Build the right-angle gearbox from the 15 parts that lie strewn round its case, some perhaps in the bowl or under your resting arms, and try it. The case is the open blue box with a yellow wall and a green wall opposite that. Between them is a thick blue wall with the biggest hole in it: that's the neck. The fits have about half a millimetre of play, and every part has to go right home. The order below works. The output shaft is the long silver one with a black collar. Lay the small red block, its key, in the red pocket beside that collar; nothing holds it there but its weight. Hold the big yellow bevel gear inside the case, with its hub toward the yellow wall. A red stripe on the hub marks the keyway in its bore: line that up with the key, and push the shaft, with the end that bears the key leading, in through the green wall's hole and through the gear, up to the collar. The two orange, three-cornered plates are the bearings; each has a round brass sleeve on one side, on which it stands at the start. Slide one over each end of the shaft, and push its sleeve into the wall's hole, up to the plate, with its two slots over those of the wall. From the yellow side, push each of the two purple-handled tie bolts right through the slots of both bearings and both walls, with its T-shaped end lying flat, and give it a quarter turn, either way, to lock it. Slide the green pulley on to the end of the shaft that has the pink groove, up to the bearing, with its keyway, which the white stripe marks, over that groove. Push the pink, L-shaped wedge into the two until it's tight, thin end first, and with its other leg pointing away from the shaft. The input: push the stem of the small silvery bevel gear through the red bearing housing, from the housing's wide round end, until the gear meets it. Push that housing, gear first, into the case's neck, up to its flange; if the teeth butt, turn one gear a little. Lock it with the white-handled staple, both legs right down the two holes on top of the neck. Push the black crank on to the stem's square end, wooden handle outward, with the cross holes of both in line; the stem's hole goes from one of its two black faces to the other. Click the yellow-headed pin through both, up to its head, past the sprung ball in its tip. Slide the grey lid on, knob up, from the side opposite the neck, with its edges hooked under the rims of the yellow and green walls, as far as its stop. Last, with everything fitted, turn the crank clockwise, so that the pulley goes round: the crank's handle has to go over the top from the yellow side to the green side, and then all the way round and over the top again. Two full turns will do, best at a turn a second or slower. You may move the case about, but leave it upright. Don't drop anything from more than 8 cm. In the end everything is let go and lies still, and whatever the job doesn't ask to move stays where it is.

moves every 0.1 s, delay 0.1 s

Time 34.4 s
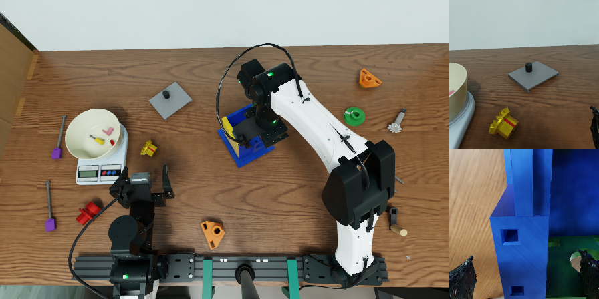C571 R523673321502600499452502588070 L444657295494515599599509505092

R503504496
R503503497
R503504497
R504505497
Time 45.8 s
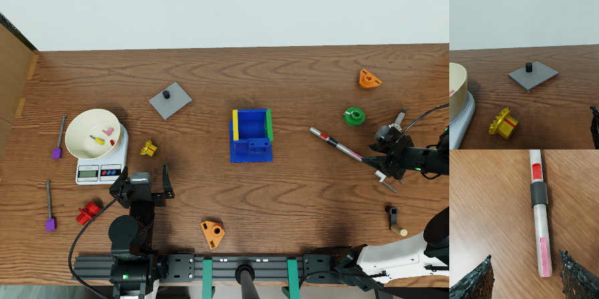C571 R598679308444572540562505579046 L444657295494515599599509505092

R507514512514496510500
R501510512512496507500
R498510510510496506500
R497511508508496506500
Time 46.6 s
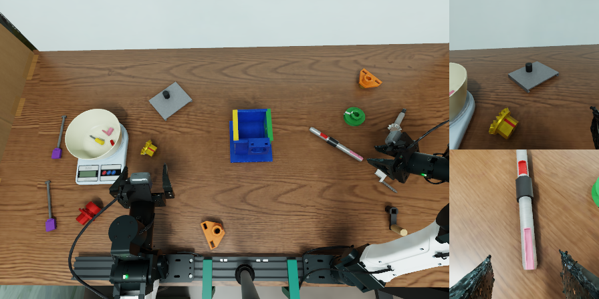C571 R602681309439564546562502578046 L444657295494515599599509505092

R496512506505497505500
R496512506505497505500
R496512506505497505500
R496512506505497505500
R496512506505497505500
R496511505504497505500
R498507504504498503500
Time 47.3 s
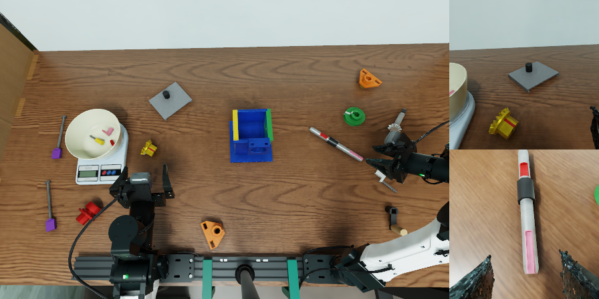C571 R601682310436562547561503579046 L444657295494515599599509505092

R499503503503498501500
R500502503
R500503502
R500503502
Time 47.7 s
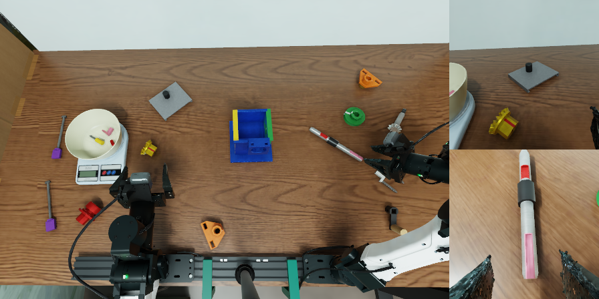C571 R601683310435560547560502580046 L444657295494515599599509505092

R500503501
R500503501
R500503501
R500503501
R500504501
R500503501
R500502501
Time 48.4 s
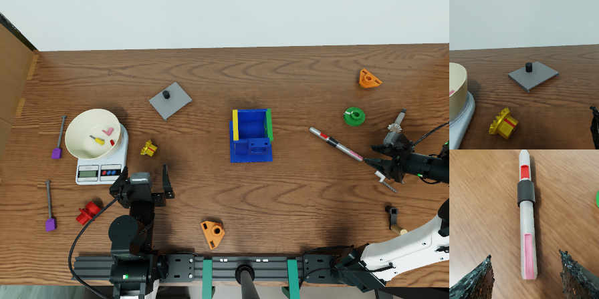C571 R601683310435559547560502580046 L444657295494515599599509505092

hold
hold
hold
hold
hold
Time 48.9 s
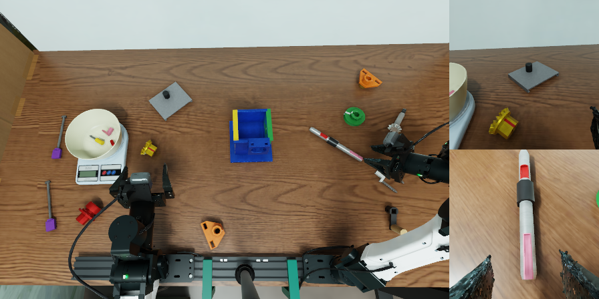C571 R601684311435559547560502580046 L444657295494515599599509505092

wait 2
R499506501500501500507
R498512501501501499507
R495521500500501500508
R489527496497501503505
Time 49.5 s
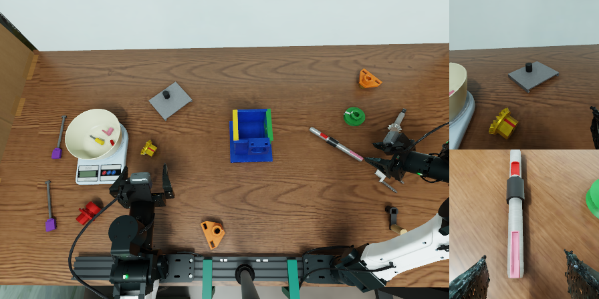C571 R603685313437560550560495580054 L444657295494515599599509505092

R487527494496502504500
R484522495496502504500
R482516497496501504500
R481513498495500505500
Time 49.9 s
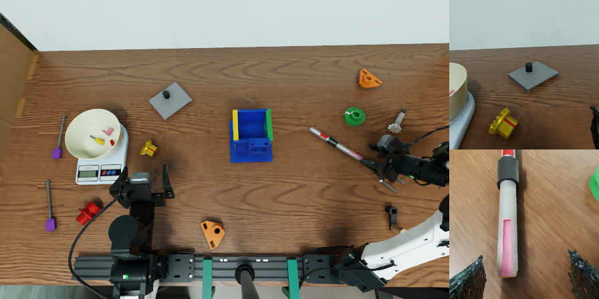C571 R603692313439560552561493579057 L444657295494515599599509505092

R483512497495500505500
R484511496495501505500
R484510496495501504500
R483510497495501504500
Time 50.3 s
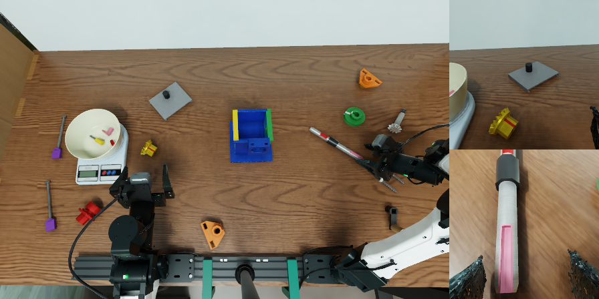C571 R601694315439560552561494579057 L444657295494515599599509505092

R484509496495500504500
R485508495495500504500
R487508494496500504500
R488507494496501504500
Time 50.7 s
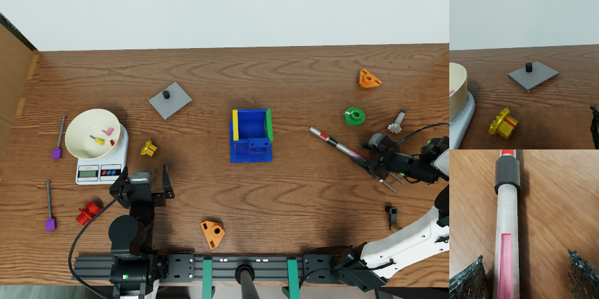C571 R600696316438560552561494579057 L444657295494515599599509505092

R488506493496501504500
R488505493496500504500
R488505493496500503500
R489505493496500503500
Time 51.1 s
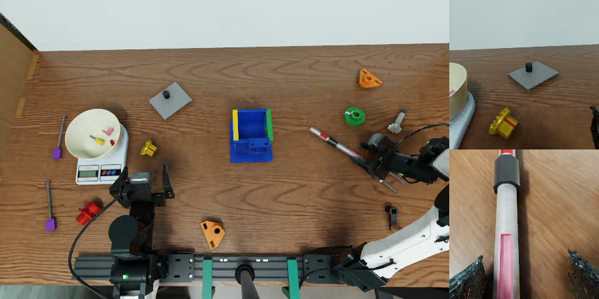C571 R599696316438559552561495579057 L444657295494515599599509505092

R489505493496500503500
R489504493496500503500
R489505493496500503500
R489504493496500503500
R489504493496500503500
R489504493496500503500
R489504493496499503500
R489504493496499503500
R492504495497500502500
R493504495
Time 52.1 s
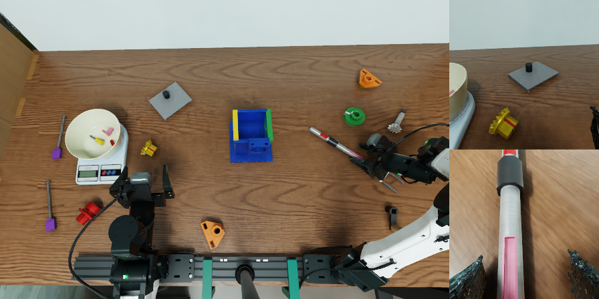C571 R598696316438559551561496579057 L444657295494515599599509505092

R493504494497500502500
R494503495498500502500
R494503495
R494503495
R494503495
R494503495
R494503495
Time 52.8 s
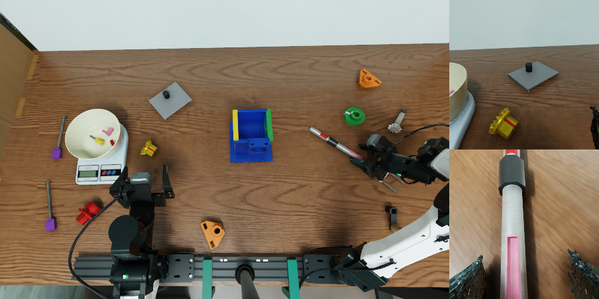C571 R598697315437559551561497579057 L444657295494515599599509505092

R495502497
R497501499
hold
hold
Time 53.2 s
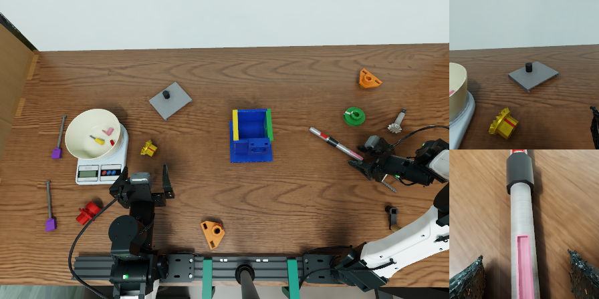C571 R597697314437559550561499579057 L444657295494515599599509505092

hold
R499500500499500500460
R499500500499500500460
R500500500500500500464
R500500500500500500482
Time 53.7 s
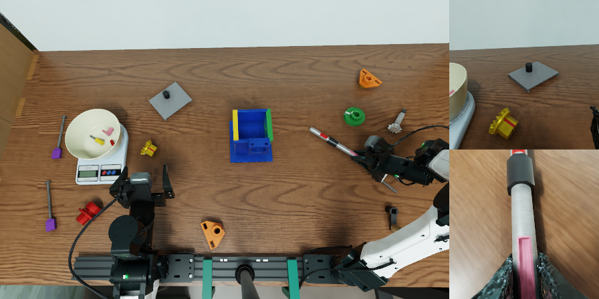C571 R597697314437559550561499579017 L444657295494515599599509505092

R500500500500500500485
R500500500500500500485
R500500500500500500486
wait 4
R500492500
R500485500
R497466499
R495448500502499498490
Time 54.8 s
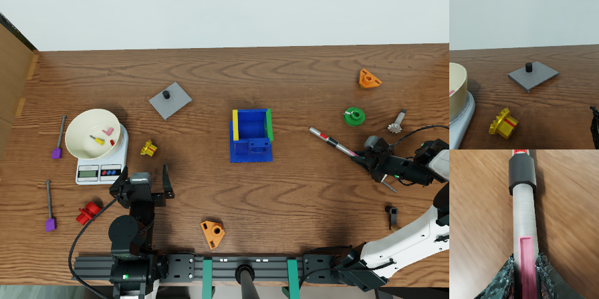C571 R596697313435559548561502579016 L444657295494515599599509505092

R489430502504498496490
R485423502506497495490
R478423501506497495490
R474425499506497495490
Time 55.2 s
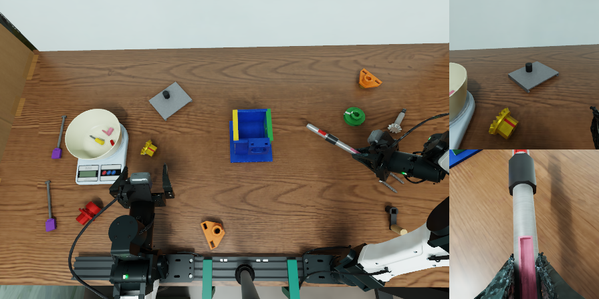C571 R589679310433559545559505581016 L444657295494515599599509505092

R467430496505497496490
R464433494505497497490
R457438491504496498490
R453442489503496498490
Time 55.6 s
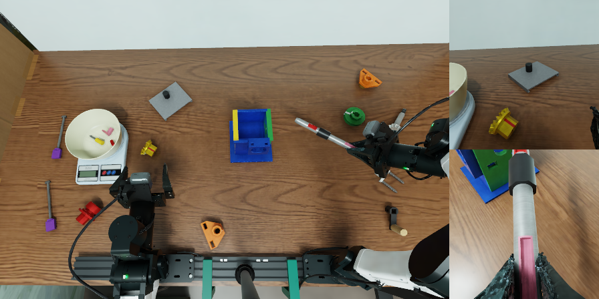C571 R576659307432560542554502584016 L444657295494515599599509505092

R446453486503496499490
R443463483502497499490
R439482479500497500490
R439501476496498501490
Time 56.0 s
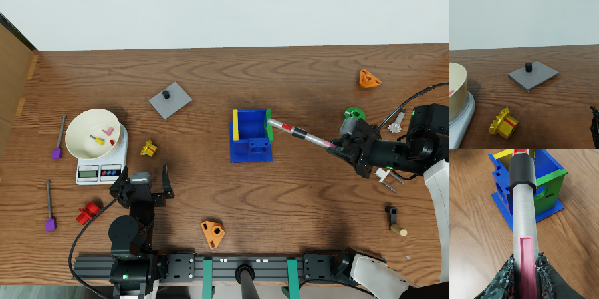C571 R555646303429559538544496589016 L444657295494515599599509505092

R443521477493500502490
R448531478493501501490
R454541480492503500490
R458546482493503500490
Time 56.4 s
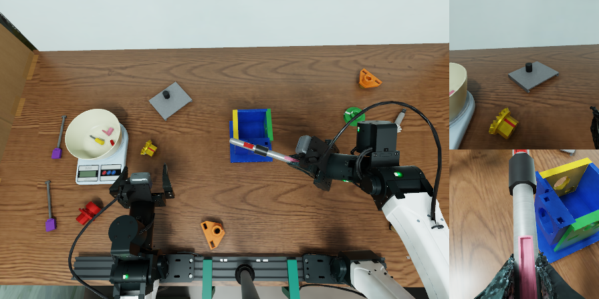C571 R531655294424558530534496594016 L444657295494515599599509505092

R465551486493504499490
R469555487494504499490
R474561491494504498490
R478566492494504497490
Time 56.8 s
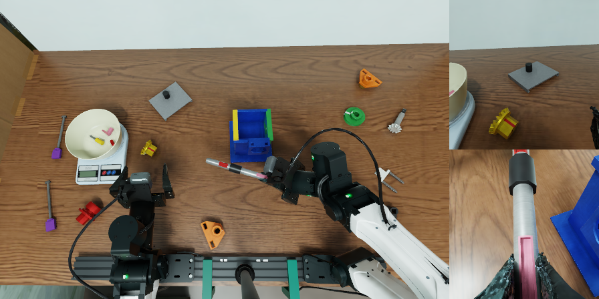C571 R518671290422556527531497595016 L444657295494515599599509505092

R486561495495505497490
R492554497496505497490
R498537500497505497490
R501524503498504497490
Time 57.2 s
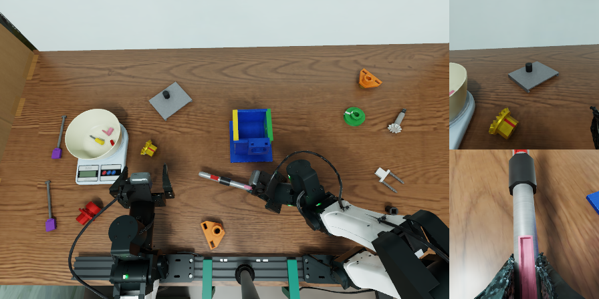C571 R512691286423558525531501595016 L444657295494515599599509505092

R502510505501503498490
R501504507502503499490
R501500506503502499490
R500499506503502499490
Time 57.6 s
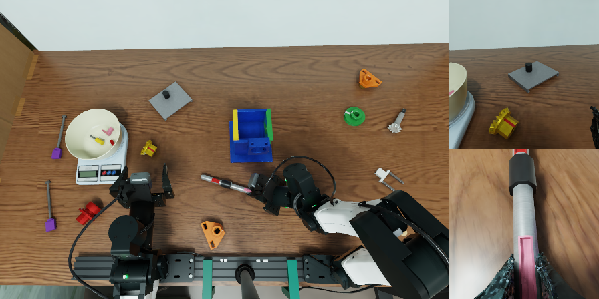C571 R512696286424560524532503595016 L444657295494515599599509505092

R500498506503502500490
R500498506503502500490
R501498505
R501498505
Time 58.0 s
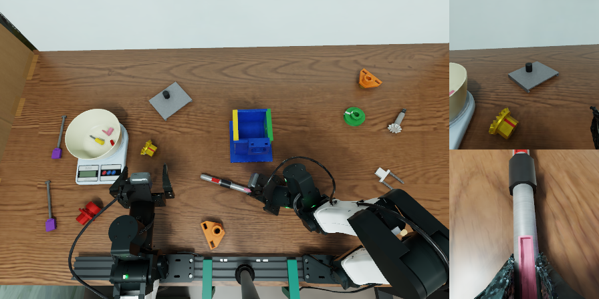C571 R512696286424560524533503595016 L444657295494515599599509505092

R501497506
R500497506502502499490
R500497506
R500496507503502500490
R500496507503502500490
R500497507502502500490
R500497506502502499490
R500496507503502499490
R500496507503502500490
R500496507503502500490
R500496507503502500490
R500496507503501500490
R500496507503501500490
R500496507503501500490
R500496507503501500490
R500496507503501500490
R500496506
R500496506
R499496505
R499497505 L494502504495498497492
R500497505 L488505509490495495492
R500499505 L478507516480491490476
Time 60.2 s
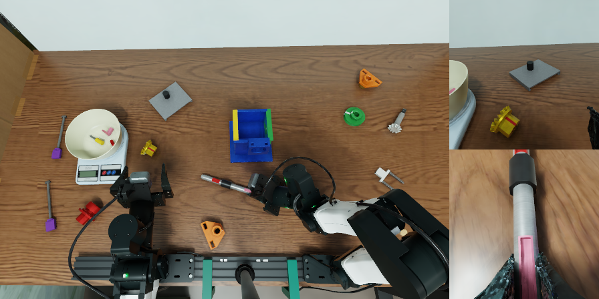C571 R512697286424560525533503594016 L443659295492519598599509507086

R500500505 L472504522475488486480
R501502504 L468502527474486483472
R501503503 L468504528473485482480
R502503503 L468506528473485482486
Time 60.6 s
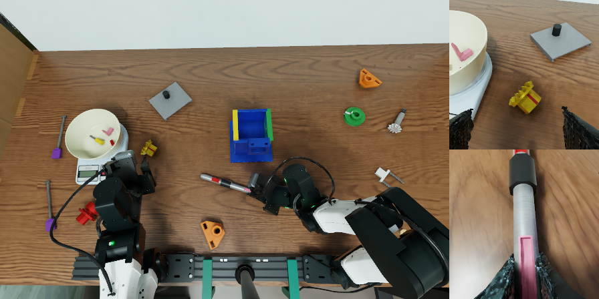C571 R512697286424560525533502594016 L433664302482552584598500521050

R502504503 L467503530474484483494
R502503502 L466502531474483483500
R503503502 L465502531474483484500
R503503501 L463502532475482485500
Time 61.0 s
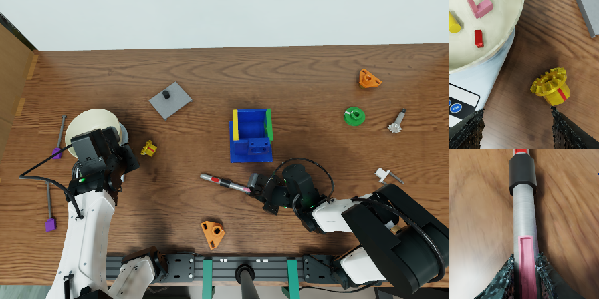C571 R512697287424559526533501594016 L422669309483584552592494540040

R503503501 L463504532475482485500
R503503501 L462506531475482486500
R503503501 L462507532475482487500
R503503501 L470506526482486491500
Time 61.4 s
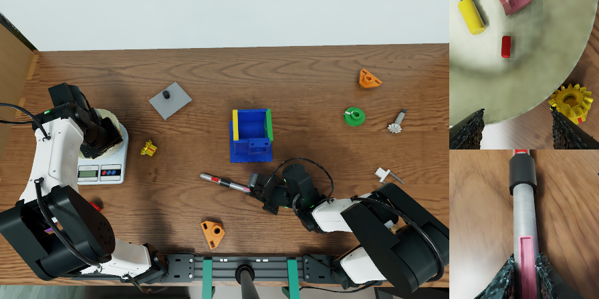C571 R512697287423559526533501595016 L409672319496599511580497560040

R503503500 L477505521488489494500
R503503500 L487502511494493497500
R503503500 L490501508498495499500
R503502500 L495501502499497499500
